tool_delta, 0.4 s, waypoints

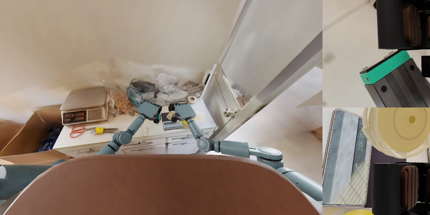R 81 600 424, -32 95 3, -9 0 -100, 59, tips -67 -67 111, -88 -140 119, -64 -151 116, -14 -82 62, 5 -92 53. L -35 611 421, -1 100 -1, 11 1 99, 41, tips -71 77 105, -81 137 115, -53 135 111, -12 83 61, 8 92 53. Base. Camera 741, 0 77 64, 100 0 0

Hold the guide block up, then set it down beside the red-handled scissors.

R462518475500497500471t500500500i500500500m500500500 L501518451499494506474t500500500i500500500m500500500r500500500l500500500 B500500500
